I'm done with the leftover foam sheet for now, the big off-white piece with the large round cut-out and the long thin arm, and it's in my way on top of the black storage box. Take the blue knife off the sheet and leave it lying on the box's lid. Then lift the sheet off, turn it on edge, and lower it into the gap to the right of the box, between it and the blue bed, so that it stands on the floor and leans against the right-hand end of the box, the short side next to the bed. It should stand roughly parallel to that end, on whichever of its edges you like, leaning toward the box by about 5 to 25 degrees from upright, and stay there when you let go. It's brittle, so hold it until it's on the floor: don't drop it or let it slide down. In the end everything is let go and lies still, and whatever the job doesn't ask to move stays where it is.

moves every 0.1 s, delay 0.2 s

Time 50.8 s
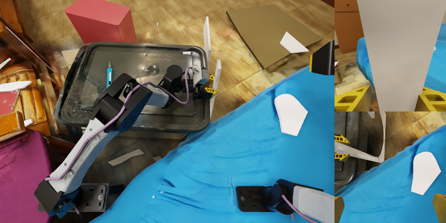C565 R590565307499589546600501500094 L551628336600495496496501400042

L496516495
L497515496
L498512498
L499506499
hold
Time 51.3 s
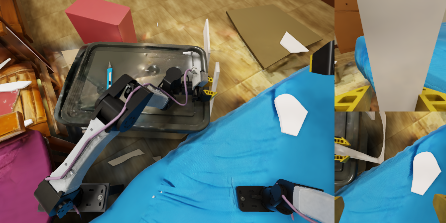C565 R590565307499589546600501500094 L550630334600495494494501400042

hold
hold
L500499502
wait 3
L501499501499499500531
L501499501499499500531
L500500501499499500528
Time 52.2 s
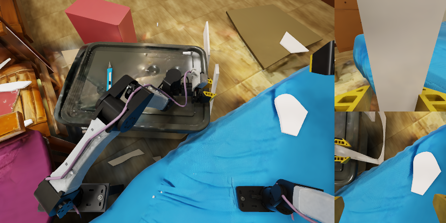C565 R590565307499589546600501500094 L550631334600495494494500400043

L500504500497500502500
L492504500496501505500
L484502500496501507500
L476496500497501509500
L470483504500501509500
